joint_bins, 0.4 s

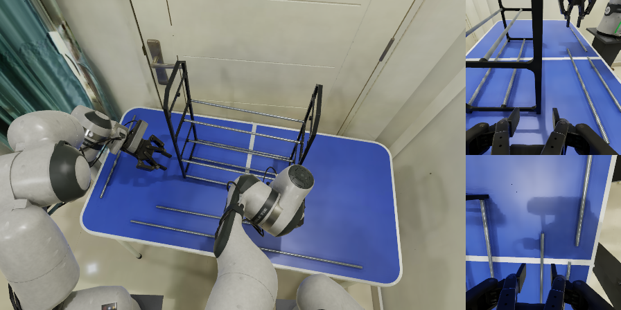R joints -46 -50 77 -160 76 120 68, 328 -134 120, 4 20 -98, -99 14 -1, 40. L joints 13 31 -2 -113 -50 107 143, 527 210 104, -18 -80 -57, -98 21 2, 53. Camera -4 -36 1130, 49 0 -87, 3 -100 2

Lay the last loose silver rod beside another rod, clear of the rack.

done
